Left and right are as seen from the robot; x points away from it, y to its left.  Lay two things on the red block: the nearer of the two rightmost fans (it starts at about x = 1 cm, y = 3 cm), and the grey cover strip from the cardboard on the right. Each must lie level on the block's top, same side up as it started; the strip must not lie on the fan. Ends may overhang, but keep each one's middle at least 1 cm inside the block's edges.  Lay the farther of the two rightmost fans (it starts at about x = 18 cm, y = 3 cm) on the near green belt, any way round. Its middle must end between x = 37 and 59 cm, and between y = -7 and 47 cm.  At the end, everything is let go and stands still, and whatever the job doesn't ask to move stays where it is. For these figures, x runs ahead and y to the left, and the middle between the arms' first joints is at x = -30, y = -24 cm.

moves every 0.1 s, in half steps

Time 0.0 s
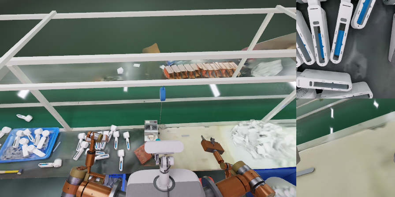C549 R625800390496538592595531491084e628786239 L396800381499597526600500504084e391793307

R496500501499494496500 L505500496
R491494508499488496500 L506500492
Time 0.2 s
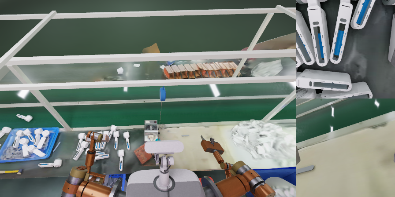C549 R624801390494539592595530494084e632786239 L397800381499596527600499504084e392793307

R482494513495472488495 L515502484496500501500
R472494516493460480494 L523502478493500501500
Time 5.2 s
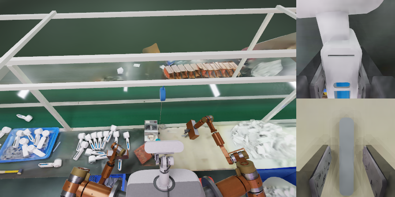C549 R586825406461592498497500600027e652781336 L439812346500600500600500504018e416798290

R502510499e478514490 L540424510
R499510498 L571448518502496499490e558484561
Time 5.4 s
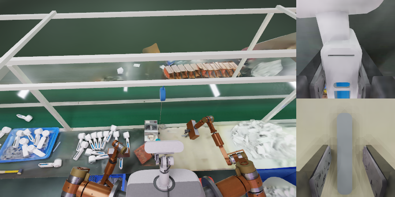C549 R586826406461592498497500600027e650782335 L445805347501600500600499505018e423796297

R499506498500500500482 L603474522500494500490e563482546
R500502500500500500482 L622492525
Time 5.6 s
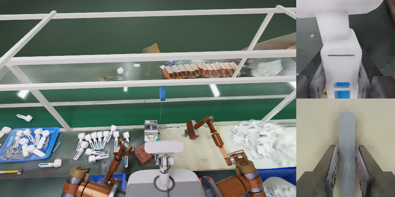C549 R586826406461592499497500600013e650782334 L456804350500600499600500507018e430794302

R500500500500500500495 L632496524502496499490
Re482508494 L627498522502494499490
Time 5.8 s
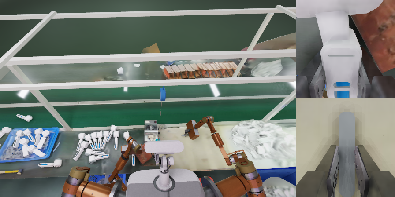C549 R586826406461592499497500600012e650782334 L470804352501600500600499509018e438792304

Re479510494 L598514516e528484526
L563526512e491494526
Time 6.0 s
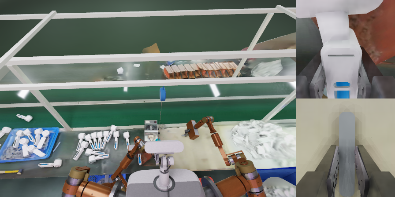C549 R585826406461592499497500600012e648783334 L480805354501600500600499510018e441790306

R502500499500500500506 L526536506
L505538503
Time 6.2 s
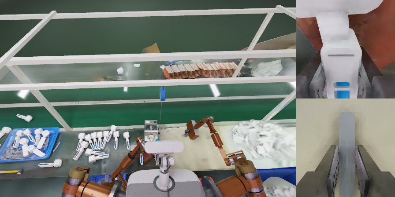C549 R586826406460592499497500600012e648783334 L482809355501600501600499510018e439790307

R502486499 L500528500e462506511
R502472499e480504504 L499518498e460504521
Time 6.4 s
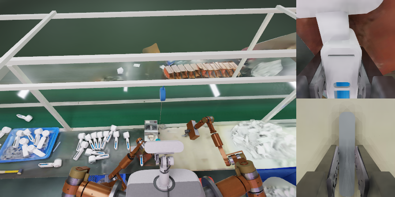C549 R586825405461592498497501600012e647783334 L482812354501600500600499510018e436791307

R508458491500510500500e485508492 L496508501
R513444481500518500500
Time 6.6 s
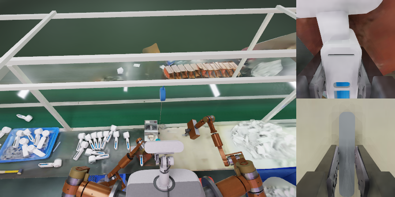C549 R586820404461592500501501600012e646784333 L482812354501600500600499509018e434791308

R514458477500518500500
R514474480500518500500 Le474498525
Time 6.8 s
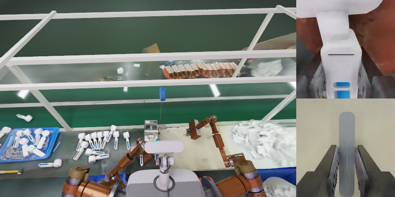C549 R587816402461592503508500600012e647784331 L482812354501600500600499509018e433791309

R508488488500510500500 Le474498525
R503498497
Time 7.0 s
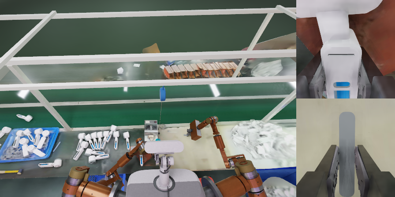C549 R588815401461592504511501599012e648785330 L482812354501600500600499510018e431791312

hold
hold
hold
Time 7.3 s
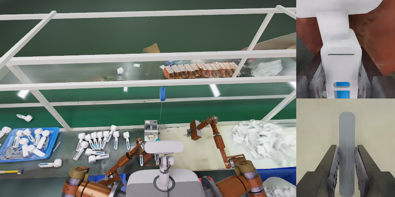C549 R588815401461592504511501599012e648785329 L482812354501600500600499510018e431791312

R494496487500504497500 L501500502500498500520
R486494472500508494500 L501500502500498500520
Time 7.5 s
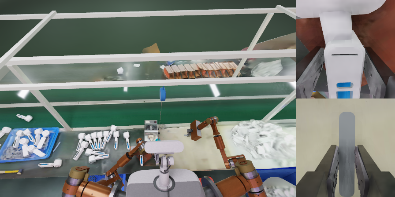C549 R588814399463593505514500599012e647785329 L482812354501600500600499510034e431791312

R473492441498514489500 L500500500500500500508
R461486415497522484500 Le479496521
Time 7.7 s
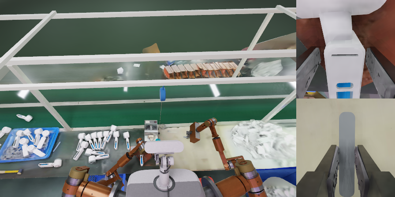C549 R585813392468594507521500598012e645787326 L482813354501600500599499510038e430791312

R449482398496526483500 L500486500e482492531
R446482391496526483500 L498472504
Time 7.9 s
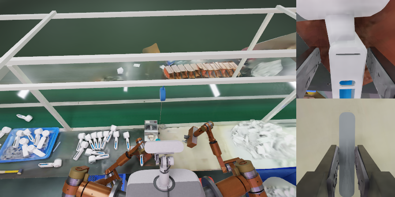C549 R579811381475597508531500595012e639790323 L482811355501600500599499510038e429790315

R443482388494526484500 L501446502
R443482388493528482500e403526465 L500422500
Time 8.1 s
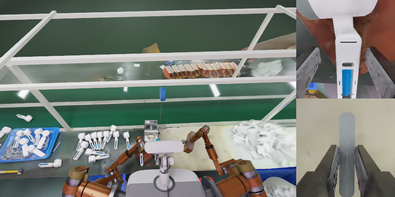C549 R574809368483598508541500591012e631793319 L481804355500600500599500510038e431788318

R443480391493528485500e396522463 L485436516506498500500e499478551
R440478391492528488500 L471460530511496501500e469484550
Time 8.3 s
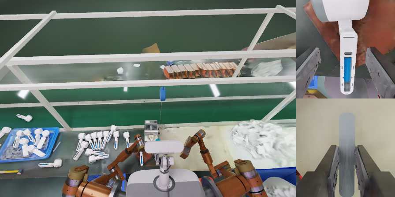C549 R567807356489599506551500586012e620795315 L480798357501600503599499511038e431786322

R437480388492528488500 L445490555518494503500
R437480390494530490500 L424512571522494504500
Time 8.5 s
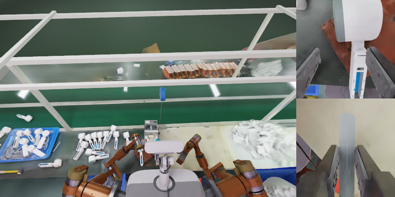C549 R561805344495600505561499579012e610796311 L473797363500599510599499513038e424786326

R430482397495532494500 L413518577525492505500
R421482399496534498500 L409518581525490505500
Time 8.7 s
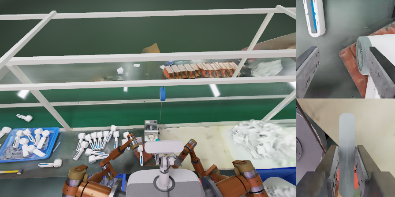C549 R553803334497600504571499571012e600796304 L464799372498598520599499516038e414786327

R408484415503536503500 L416516575522492504500
R395486430508538506500 L423516567521494506500
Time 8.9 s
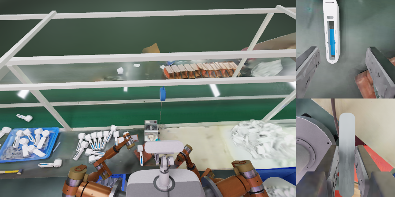C549 R543801325497600506580499560012e590795296 L455801380495596528598499518038e404786327

R385494465513538510500 L449512544514496504500
R376500494518538511500 L470508526508496501500e472502489
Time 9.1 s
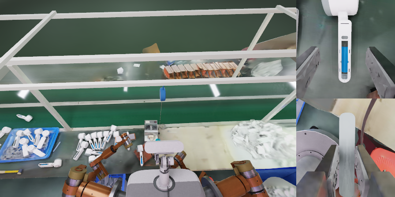C549 R530801322494599513588499547012e583793290 L450802385494594533598500520038e399786327

R379506525518534511500 L488504510e494504490
R387512550519532510500
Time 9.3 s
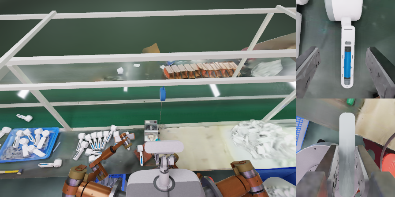C549 R517802326492597521594500535012e577791287 L449802385493594534598500520038e399786325

R401516569519528507500e457480529
R411516587520526504500e460478548
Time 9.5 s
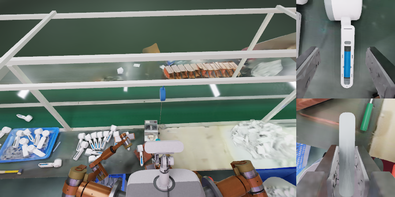C549 R507805334493595529597499525012e572788290 L449802385493594534598500520038e399786325

R433520597515522503500
R449522600513518502500
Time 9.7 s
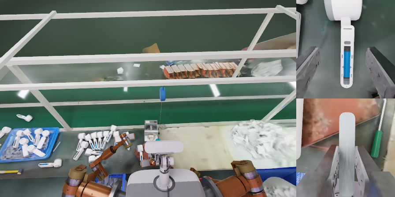C549 R500807344494594535598499517012e569786295 L449802385493594534598499521038e399786325

R464526578510514502500
R477532556506508500500
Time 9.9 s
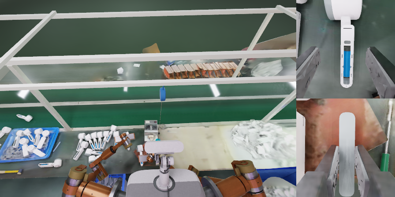C549 R497810352496592538599499512012e567785298 L449802385493594534598499521038e399786325

R491530532503504500500
R498530513 Le510506494
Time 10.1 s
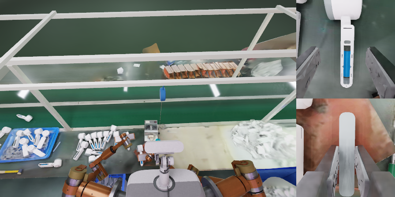C549 R496813355496592539599499512012e567785299 L449802385494594534598499520038e399786325

R498520504 Le512506492
R500516500
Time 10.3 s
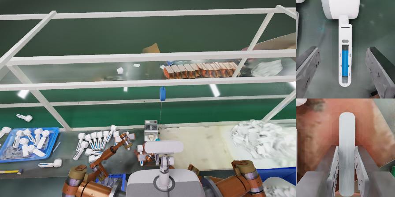C549 R496815356496592539599499511012e568786299 L450802385494594534598499520038e400787325

R500508500e507504508
Re505502509
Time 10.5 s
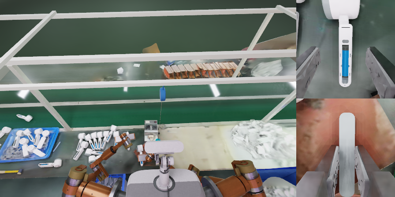C549 R495816355496592539599500511012e569786299 L450802385494594534598499520038e400787325

hold
hold
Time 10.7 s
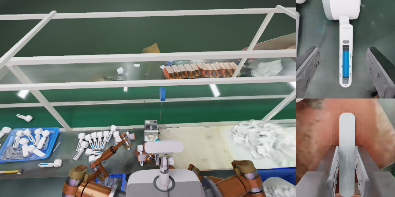C549 R495816355496592539599499511012e569786299 L449802385494594534598499520038e400787325

hold
hold
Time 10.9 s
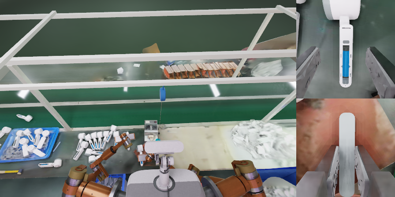C549 R495816355496592539599499511012e569786299 L449802385494594534598499520038e400787325

R501500502501502502514 L498512504
R500500500501502502513 L498524507
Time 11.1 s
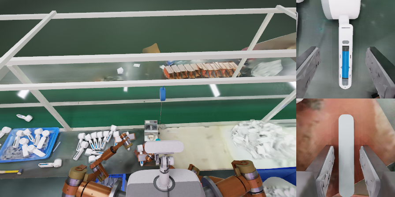C549 R496816356496592539599500511023e569786299 L449804386494594534598499520038e399787324

L498548513500502500500
L494570521
